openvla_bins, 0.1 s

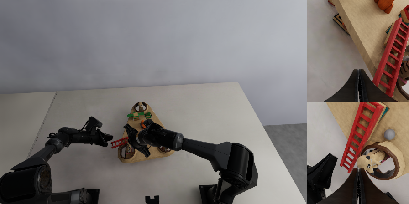R -101 183 731, -47 29 83, 58 81 5, 0. L -221 181 810, 66 18 73, 69 26 -68, 0. Camera 887, -3 -62 -79

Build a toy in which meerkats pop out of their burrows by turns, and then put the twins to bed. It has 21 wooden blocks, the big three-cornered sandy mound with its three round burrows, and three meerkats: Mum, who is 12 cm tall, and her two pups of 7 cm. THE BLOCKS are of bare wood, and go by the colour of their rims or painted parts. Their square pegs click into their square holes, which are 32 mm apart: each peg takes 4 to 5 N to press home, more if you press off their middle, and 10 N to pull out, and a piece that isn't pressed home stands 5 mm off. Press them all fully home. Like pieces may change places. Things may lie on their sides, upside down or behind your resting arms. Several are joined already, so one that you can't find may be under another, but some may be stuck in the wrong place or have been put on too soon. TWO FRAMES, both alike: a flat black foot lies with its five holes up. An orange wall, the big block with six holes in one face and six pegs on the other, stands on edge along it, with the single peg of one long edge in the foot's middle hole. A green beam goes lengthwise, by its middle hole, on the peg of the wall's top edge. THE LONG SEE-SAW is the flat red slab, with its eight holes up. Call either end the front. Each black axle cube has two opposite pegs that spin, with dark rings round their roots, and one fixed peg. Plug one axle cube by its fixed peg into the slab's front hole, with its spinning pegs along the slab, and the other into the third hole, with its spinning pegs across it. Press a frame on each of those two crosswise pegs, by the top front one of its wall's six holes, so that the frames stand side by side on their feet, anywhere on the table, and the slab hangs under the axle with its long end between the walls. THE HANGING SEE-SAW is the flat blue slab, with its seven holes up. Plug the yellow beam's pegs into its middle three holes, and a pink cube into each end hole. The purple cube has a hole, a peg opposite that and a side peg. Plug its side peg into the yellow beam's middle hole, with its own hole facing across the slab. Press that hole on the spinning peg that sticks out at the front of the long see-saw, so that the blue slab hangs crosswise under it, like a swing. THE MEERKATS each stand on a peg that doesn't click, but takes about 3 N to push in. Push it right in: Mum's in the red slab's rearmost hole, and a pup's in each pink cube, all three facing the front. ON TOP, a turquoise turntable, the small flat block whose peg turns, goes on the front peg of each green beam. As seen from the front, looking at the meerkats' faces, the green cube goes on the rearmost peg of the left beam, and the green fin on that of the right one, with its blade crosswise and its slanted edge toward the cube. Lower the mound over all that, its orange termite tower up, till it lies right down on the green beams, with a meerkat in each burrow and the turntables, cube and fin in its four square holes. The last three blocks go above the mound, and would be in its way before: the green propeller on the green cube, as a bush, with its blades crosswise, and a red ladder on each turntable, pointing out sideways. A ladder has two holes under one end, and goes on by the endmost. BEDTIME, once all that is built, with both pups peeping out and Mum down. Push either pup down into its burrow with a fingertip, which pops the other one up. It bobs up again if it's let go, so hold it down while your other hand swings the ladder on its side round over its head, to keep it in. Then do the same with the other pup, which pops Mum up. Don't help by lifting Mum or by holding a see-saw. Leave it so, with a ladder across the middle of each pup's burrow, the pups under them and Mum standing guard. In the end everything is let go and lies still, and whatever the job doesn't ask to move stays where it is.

127 130 129 128 128 127 0 128 128 128 128 128 128 0
